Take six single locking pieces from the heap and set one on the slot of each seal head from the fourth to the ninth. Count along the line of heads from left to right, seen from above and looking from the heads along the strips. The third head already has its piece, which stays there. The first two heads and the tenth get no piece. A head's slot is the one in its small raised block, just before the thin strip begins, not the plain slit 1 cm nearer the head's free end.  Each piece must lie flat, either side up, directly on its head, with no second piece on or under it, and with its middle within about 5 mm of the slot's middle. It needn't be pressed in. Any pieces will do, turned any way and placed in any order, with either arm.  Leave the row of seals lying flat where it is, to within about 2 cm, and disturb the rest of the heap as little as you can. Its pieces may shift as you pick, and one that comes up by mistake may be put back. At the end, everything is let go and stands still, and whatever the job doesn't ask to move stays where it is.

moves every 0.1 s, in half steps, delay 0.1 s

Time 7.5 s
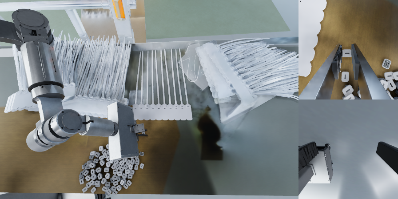C565 R511611115501600501534501406096e464595089 L494632274549587509517500402015e415561337

hold
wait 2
L506498502e500500500
L523498508500502500490e501498496
L543498515502506501490e505494493
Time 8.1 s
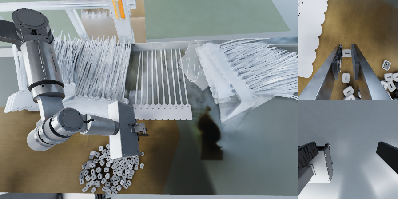C565 R511611115501600501534501406096e464595089 L496631275549587508517500401015e415561337

L560496523501506503490e507492487
L572492530501506503490e508492484
L578492536500508500490e509490482
L580494543500508500490e509488482
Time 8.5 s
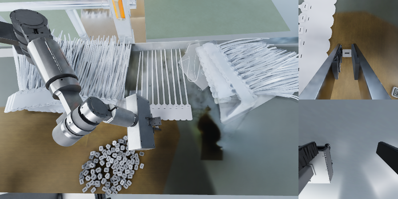C565 R511611115501600501534501406096e464595089 L510630281549587506511501401015e417559334

L579494552499508502490e510488478
L574496556497508501490e509488480
L563500556498506499490e509488482
L553502555499506497490e508490484
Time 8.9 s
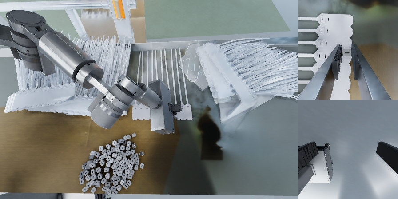C565 R511611115501600501534501406096e464595089 L529630294549587502503501400015e419556329

L543502551499506497490e505492485
L531504545e505492485
L520506533501502498490e504494489
L512504519e501498496
